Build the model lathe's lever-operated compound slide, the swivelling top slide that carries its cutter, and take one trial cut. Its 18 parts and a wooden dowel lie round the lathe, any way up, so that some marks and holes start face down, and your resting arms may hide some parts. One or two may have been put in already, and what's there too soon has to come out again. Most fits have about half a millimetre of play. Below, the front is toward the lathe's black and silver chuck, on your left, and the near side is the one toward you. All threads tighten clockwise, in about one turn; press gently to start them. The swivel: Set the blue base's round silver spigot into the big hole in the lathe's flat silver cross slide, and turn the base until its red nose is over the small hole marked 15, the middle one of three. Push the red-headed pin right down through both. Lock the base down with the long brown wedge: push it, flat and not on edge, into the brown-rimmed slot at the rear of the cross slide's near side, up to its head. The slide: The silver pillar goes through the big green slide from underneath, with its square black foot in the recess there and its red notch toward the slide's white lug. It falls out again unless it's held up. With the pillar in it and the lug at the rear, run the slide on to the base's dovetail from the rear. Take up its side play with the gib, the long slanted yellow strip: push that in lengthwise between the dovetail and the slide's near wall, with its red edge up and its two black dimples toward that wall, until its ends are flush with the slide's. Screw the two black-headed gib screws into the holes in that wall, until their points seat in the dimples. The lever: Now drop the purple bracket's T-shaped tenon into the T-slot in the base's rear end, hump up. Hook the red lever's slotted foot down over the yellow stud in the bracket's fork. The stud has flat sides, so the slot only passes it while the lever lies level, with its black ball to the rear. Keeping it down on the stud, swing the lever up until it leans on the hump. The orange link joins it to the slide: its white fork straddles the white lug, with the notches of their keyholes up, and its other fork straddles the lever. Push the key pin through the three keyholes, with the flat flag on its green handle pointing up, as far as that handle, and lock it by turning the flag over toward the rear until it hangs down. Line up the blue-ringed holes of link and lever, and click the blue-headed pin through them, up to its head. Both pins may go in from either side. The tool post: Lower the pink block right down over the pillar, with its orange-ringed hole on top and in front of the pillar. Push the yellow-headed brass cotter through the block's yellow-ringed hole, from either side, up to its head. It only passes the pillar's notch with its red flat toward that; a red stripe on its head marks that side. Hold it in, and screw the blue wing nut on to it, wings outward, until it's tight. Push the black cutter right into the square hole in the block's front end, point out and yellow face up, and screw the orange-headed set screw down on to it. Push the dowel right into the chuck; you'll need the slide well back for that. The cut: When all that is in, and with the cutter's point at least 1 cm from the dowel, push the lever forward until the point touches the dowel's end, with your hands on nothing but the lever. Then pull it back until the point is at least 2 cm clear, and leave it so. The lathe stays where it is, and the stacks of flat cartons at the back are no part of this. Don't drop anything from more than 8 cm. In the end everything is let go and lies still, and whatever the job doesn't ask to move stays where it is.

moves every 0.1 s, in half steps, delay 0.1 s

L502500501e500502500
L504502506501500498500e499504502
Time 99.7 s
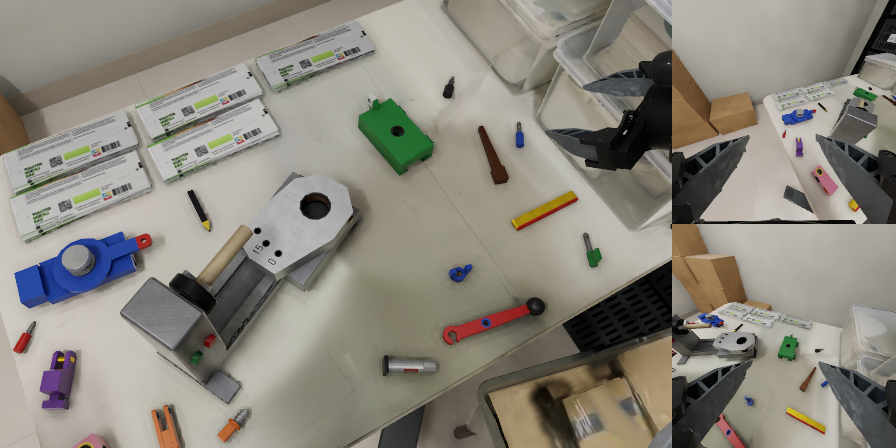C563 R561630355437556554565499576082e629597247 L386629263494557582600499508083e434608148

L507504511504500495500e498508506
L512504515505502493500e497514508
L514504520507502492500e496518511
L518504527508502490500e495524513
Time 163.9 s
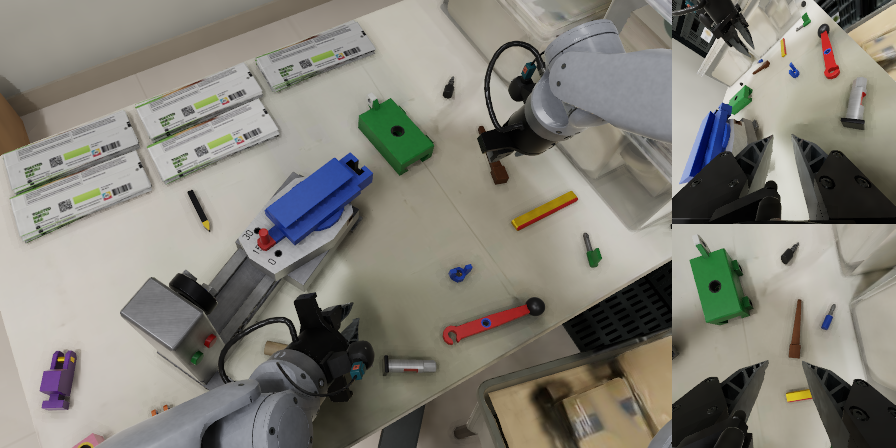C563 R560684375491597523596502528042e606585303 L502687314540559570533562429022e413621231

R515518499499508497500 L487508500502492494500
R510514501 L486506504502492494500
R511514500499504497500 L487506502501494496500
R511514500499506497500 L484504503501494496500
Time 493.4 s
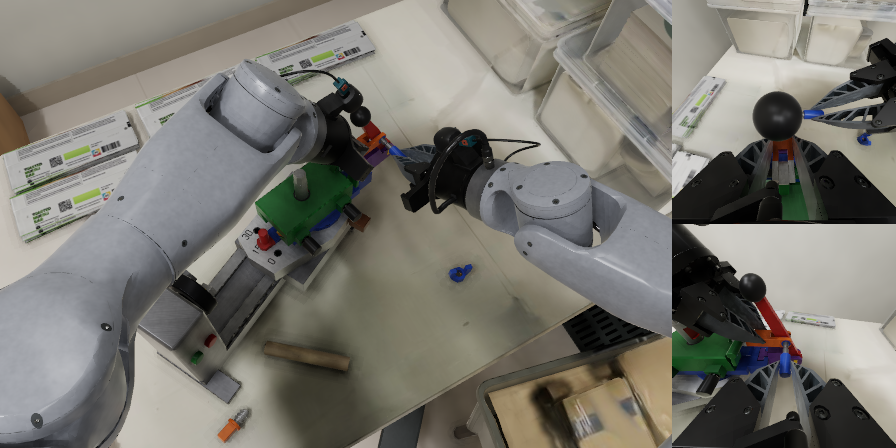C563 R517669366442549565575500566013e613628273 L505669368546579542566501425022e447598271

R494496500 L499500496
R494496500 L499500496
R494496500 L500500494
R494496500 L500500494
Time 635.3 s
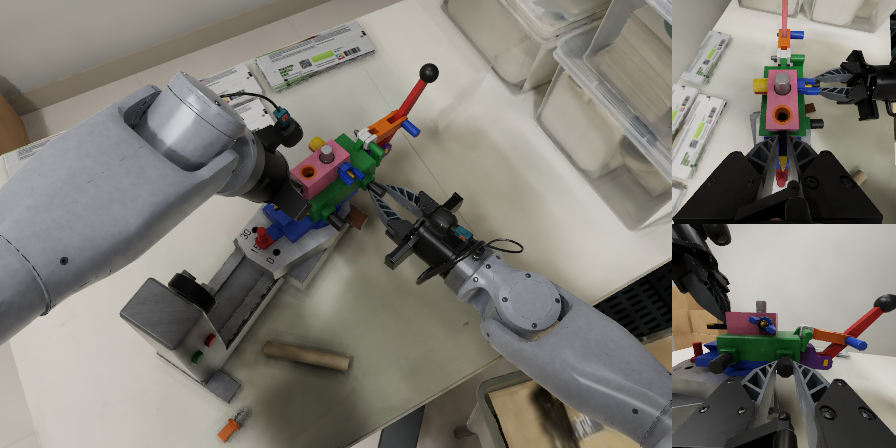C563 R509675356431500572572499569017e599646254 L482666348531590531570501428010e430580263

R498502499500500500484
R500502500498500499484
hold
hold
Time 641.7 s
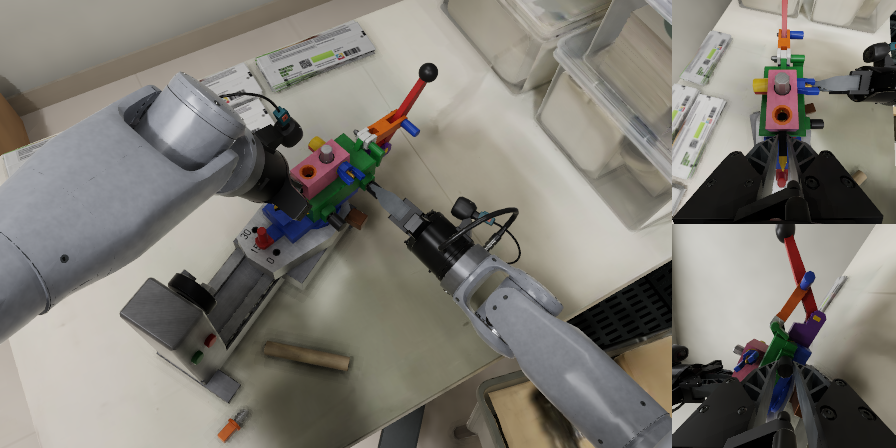C563 R509676357431500573532590531018e590651246 L482666348532590531570501428011e430579263

R500500500500500500510 L501500498500500500509
hold
R513498486 L492484487500500500516
R528498469 L487468476500500500516
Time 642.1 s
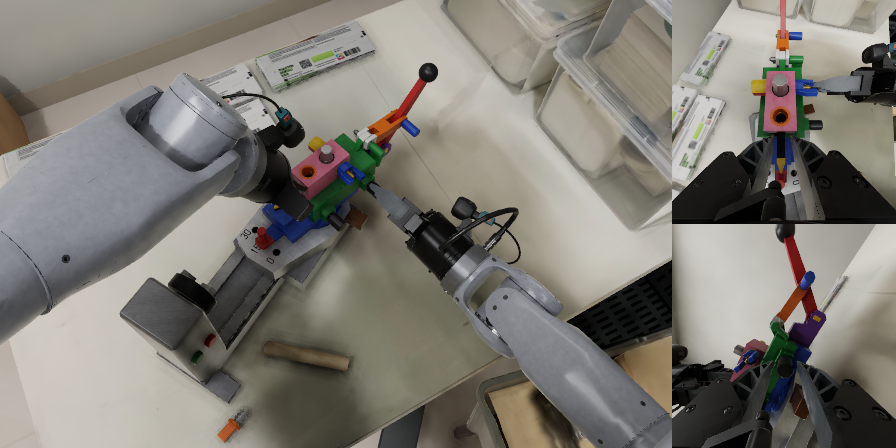C563 R509676356431500572532590531029e591651245 L483666347532589531569500428023e430579262

R530494474501502490500 L486470455500496500509
R523490483502502477500 L494482439
R515484488503500478500 L503492437
R512482491503500480500 L503498437
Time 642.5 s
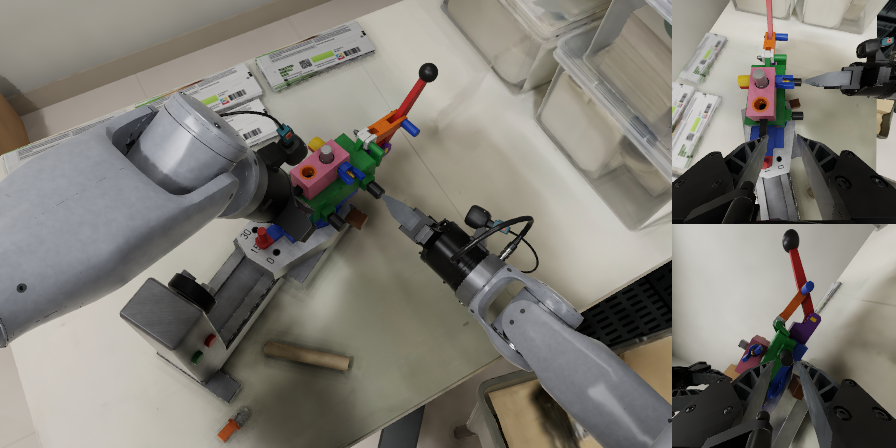C563 R513674352432506573540586531029e596647241 L484662338532589532570501428035e424575257

R510484495503502478500 L505502432498496499500e473482467
R508480496504500476500 L507506426e475482468
R505486498503500486500 L499504455
R504484499503500486500 L494510456499496502500
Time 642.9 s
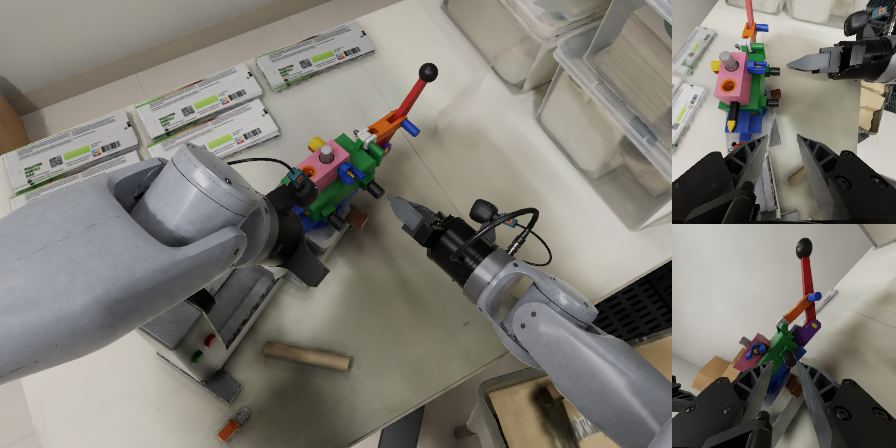C563 R515672351434514574553579532029e600644241 L487663325532589531570500429035e419573252

R505484498503502478500 L493516442
R505476498504500476500 L498524425
R503484499503500486500 L495516454
R502484501503500486500e503498499 L491522454496496499500
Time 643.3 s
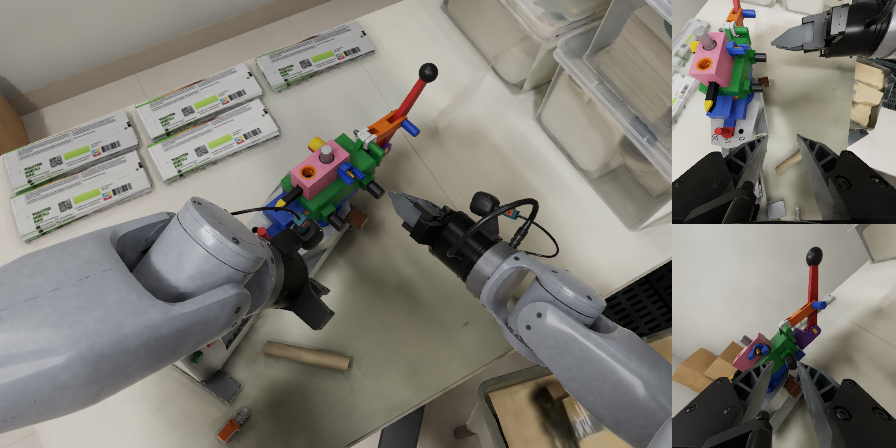C563 R516669350437522575563570533029e603642241 L488666314531590532571501429035e415574247

R504484499503502480500e504498501 L485530446
R504476501503502478500 L486538430
R500484500503500486500 L488524456
R501482503503500484500 L485526459498496499500
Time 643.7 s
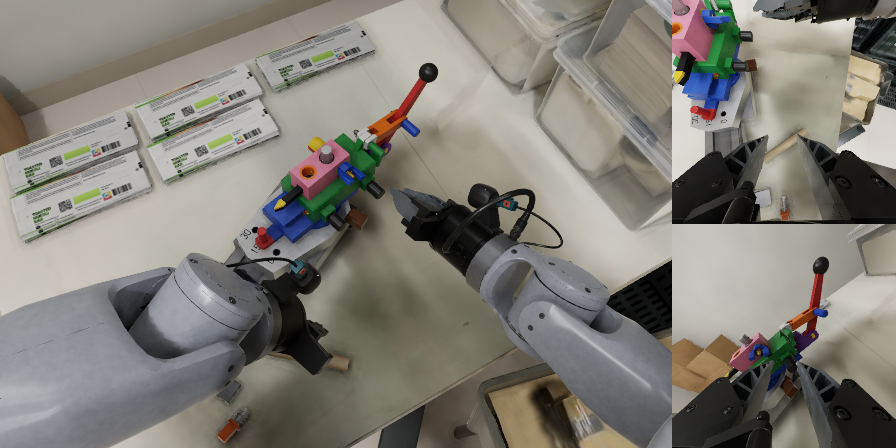C563 R516666350441529576572561533029e604641242 L488671304531590532571500430035e412576243

R503482503503500478500 L479534450
R499472504505500479500 L478544435497496501500
R499480504505500487500 L483528458
R497480503505500487500 L476526460
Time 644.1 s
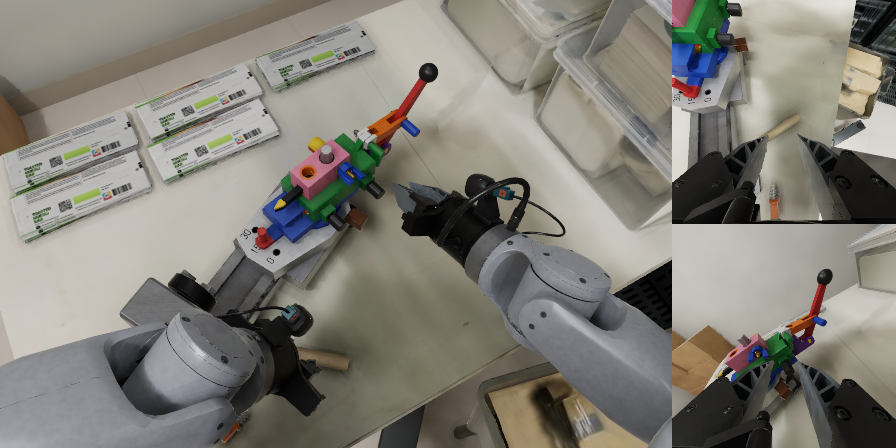C563 R517663351446535577580550533029e605641245 L485677295530590532572501431035e409579238

R499484504503500480500 L461530455500496500500
R496476505503500478500 L455538440496494499500
R496480505503500486500 L471524460496494499500
R494480506505498487500 L462518468497494501500
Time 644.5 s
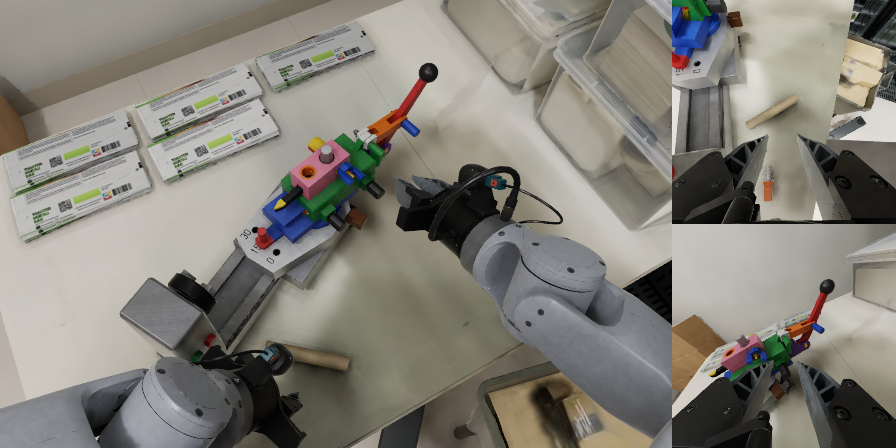C563 R517661352452541578586538533029e606641249 L479683286529590532573501432035e405581230

R497482508503500478500 L444516466
R494476511506500477500e483514530 L432518459
R491478507505500487500e485512518 L454510475
R494482506504500489500 L456512480498494499500
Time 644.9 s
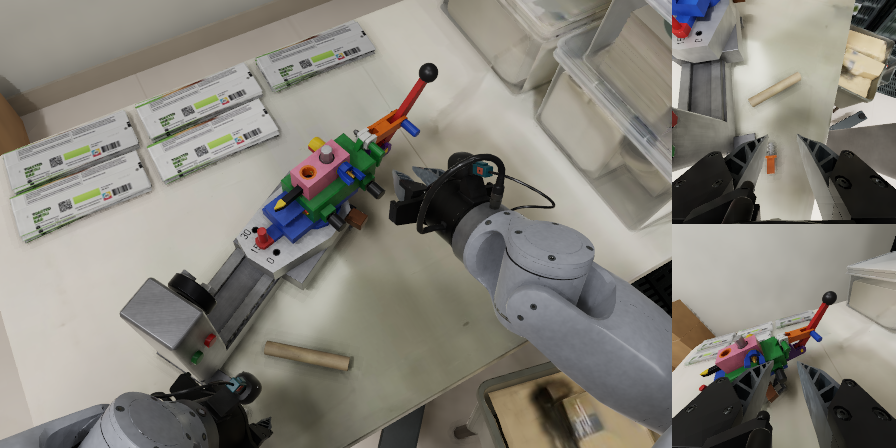C563 R517658353459546579591525533029e604642254 L470686280528590532574501432035e402581221

R495484507503500484500 L452516481
R495482509503500484500 L445518481498494499500
R493482508502500488500 L455514484
R494486506503500492500 L468510489
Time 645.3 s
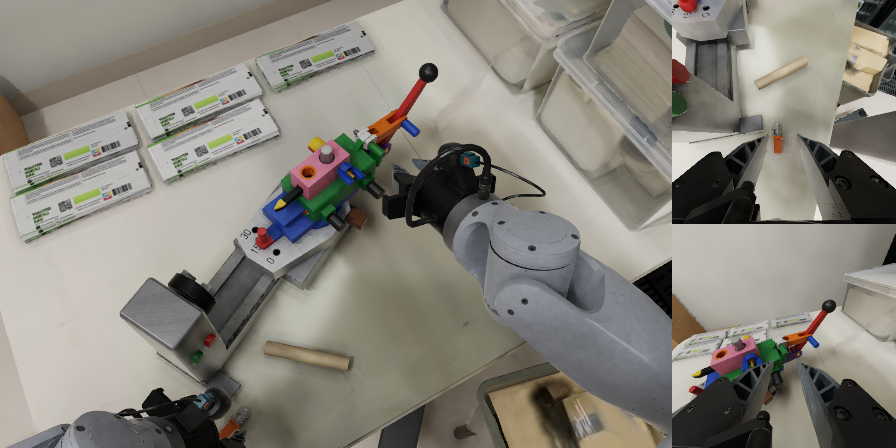C563 R517656354465549579593515533029e601644258 L463689276529590532574500433035e401581214

R494484511503500484500 L481504493
R496484511504500476500 L491500497
R491476514505500480500 L494500498
R493486508503500491500 L494500498
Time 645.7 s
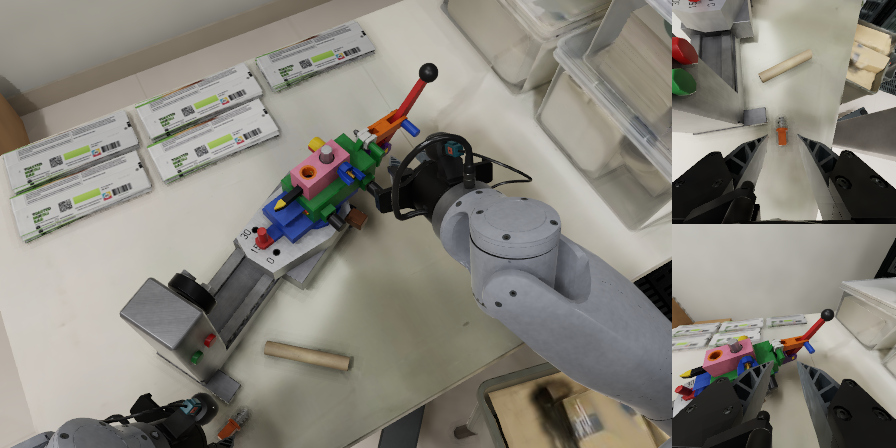C563 R517654356472552580595501533029e598645264 L460690275529590532575500433035e401581211

R494488506503500492500 L494500498
R497492508502502488500e499490538 L494500498
R495490509502502488500e501484545 L494502498
R499488510503500486500 L494502498
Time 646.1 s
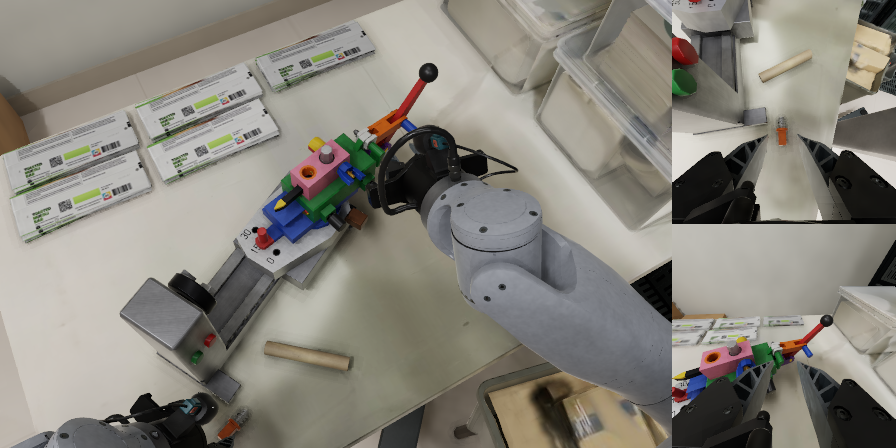C563 R516652357476553581595494531029e596646269 L460690275529590532575500434035e401581211

R497488509502500488500 L497500497
R497490508503500491500e499486534 L499500497
R497494503e508484526
R501494504
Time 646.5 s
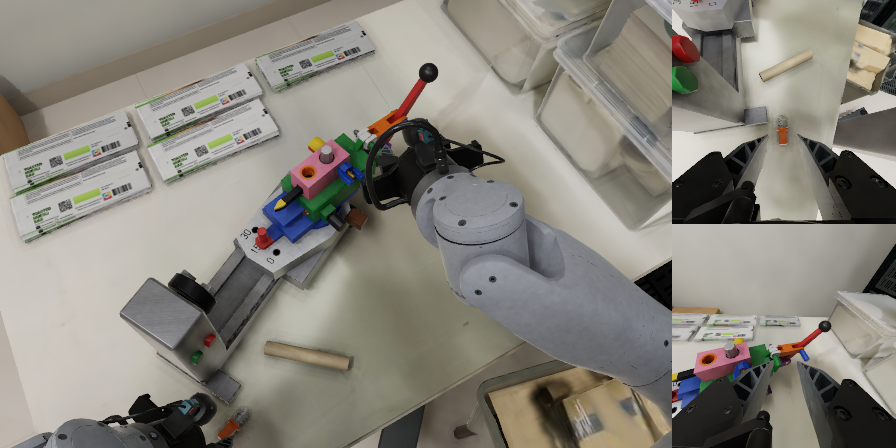C563 R515650358480554582594487531029e595644275 L460690275528590532575500434035e401581211

hold
hold
hold
hold
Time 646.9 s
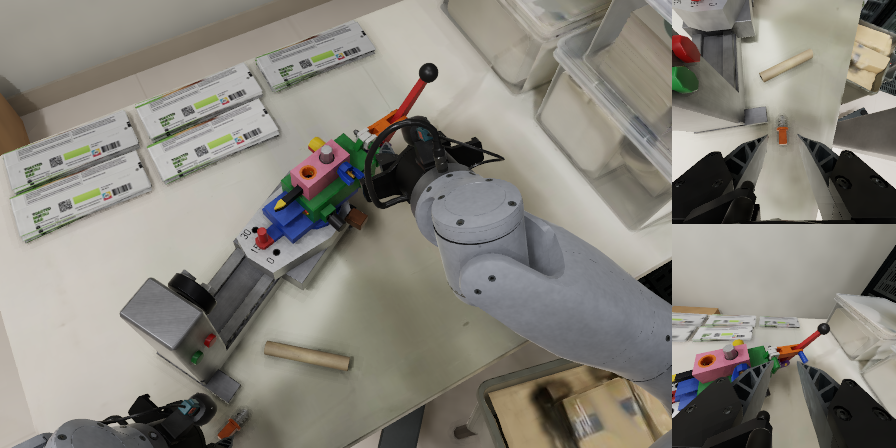C563 R515650359481554582594486531029e595643276 L460690275528590532575500434035e401581211

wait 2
L499518502
L501532503
L504536501
L508528503
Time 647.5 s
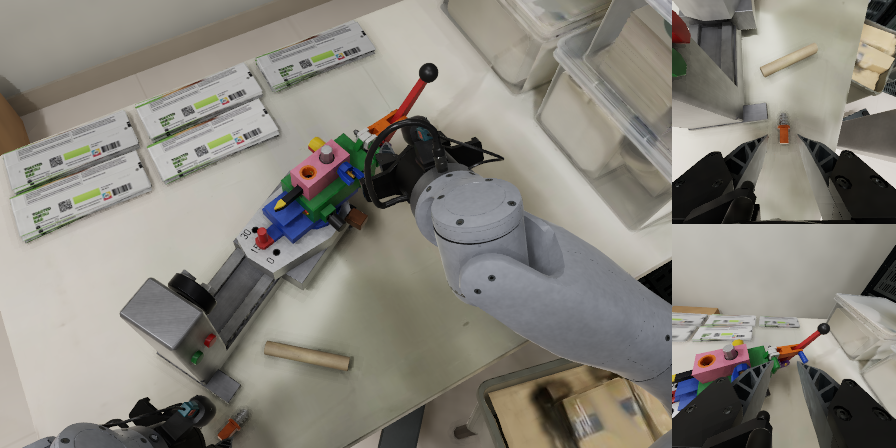C563 R515650359481554582594486531029e595643276 L459694275528590532576499435035e401583212

L507522505
L507516505
L505514504
L505510504501500503500
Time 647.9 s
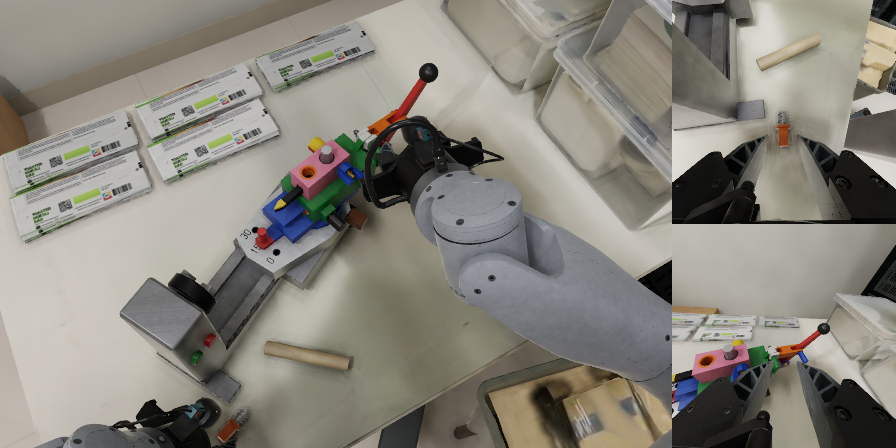C563 R515650359481554582594486531029e595643276 L459698275528590532576499435035e401585216

L505508504
L509508503
L507510505
L506510506
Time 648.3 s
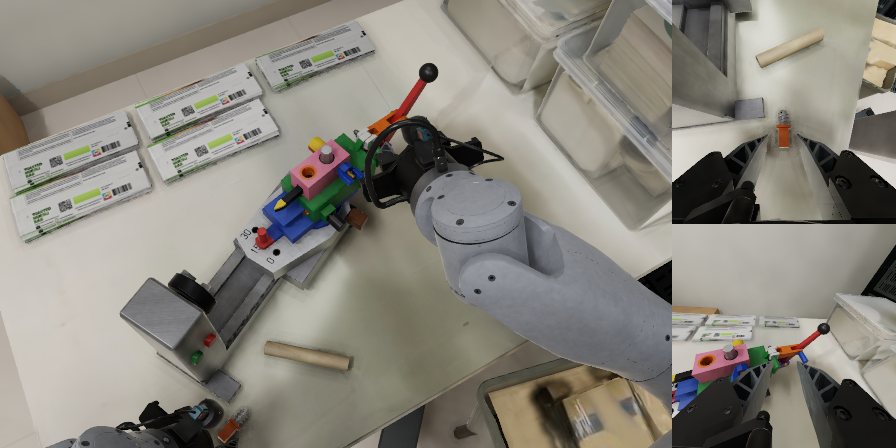C563 R515650359481554582594486531029e595643276 L459700276527591533577501436035e401586217

L507506505501504498464
L508500503501504498464
L504500501500502500478
L504500501500502500488
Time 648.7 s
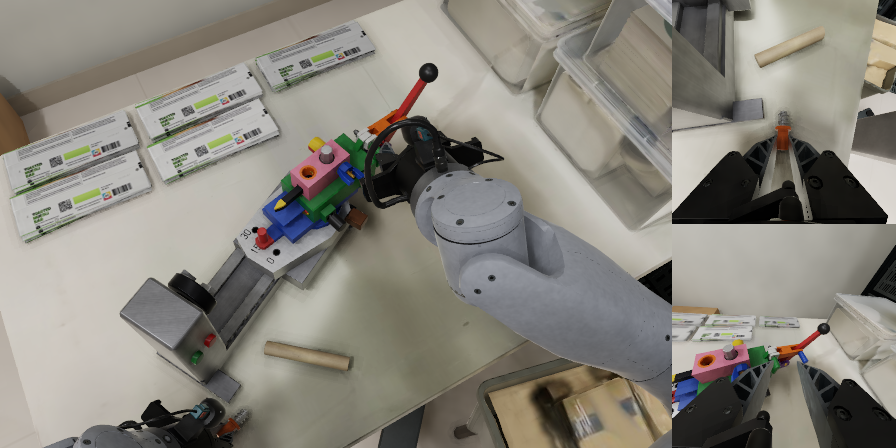C563 R515650359481554582594486531029e595643276 L460701276528590533576500435013e401587218

L504500501500502500488
L504500501500502500488
L504500501
L504500501
L504500501
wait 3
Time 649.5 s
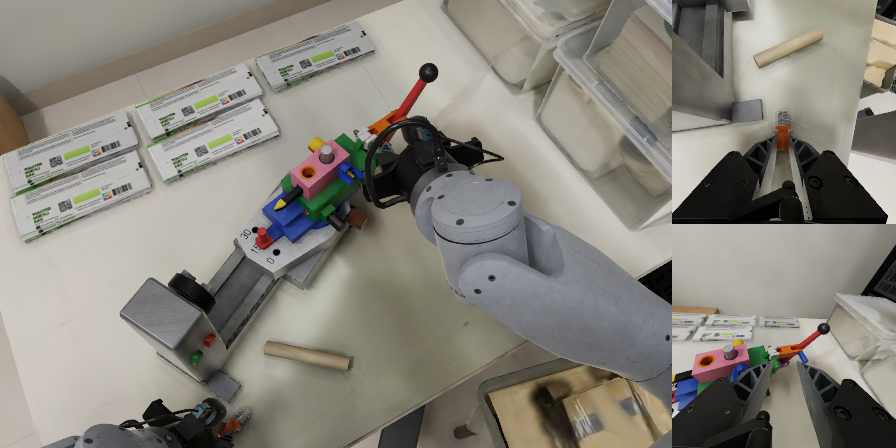C563 R515650359481554582594486531029e596642277 L460701276528590533576500435012e401587218

hold
Re515482518
Re528462535
R503496503e534450543
R505496504e531446545
R505496504e527444543
